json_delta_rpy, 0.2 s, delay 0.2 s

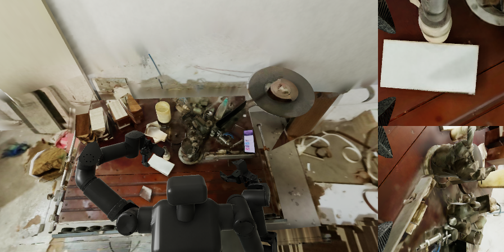R 328 -250 111, 64 46 -61, 58 -82 -1, 95. L 422 205 33, -5 -12 -99, -89 46 -1, 94. Camera -121 -8 1339, 52 -2 -85, -4 -100 0

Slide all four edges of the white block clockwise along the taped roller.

{"left": {"position": {"x": 1.9, "y": 0.5, "z": -3.0}, "rotation": {"roll": -0.2, "pitch": -0.2, "yaw": -2.1}, "grip": 1.00}}
